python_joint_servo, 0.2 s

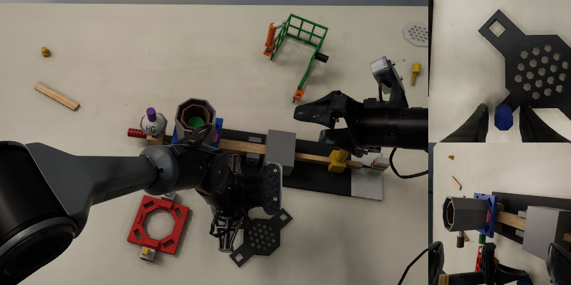R joints -5 86 -38 74 56 -45, 295 -149 165, 35 75 -57, -3 -59 -80, 90. L joints -53 112 -60 -28 31 67, 192 -39 20, -3 -33 -94, -99 11 -1, 28. Camera -4 23 705, 44 -2 -90, -1 -100 1
right.servo_j([-0.085, 1.502, -0.658, 1.294, 0.975, -0.782])
right.gripper.move(0.090)
left.servo_j([-0.917, 1.957, -1.054, -0.486, 0.535, 1.176])
left.gripper.move(0.028)

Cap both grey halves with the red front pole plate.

left.servo_j([-0.908, 1.940, -1.056, -0.477, 0.552, 1.168])
left.gripper.move(0.029)
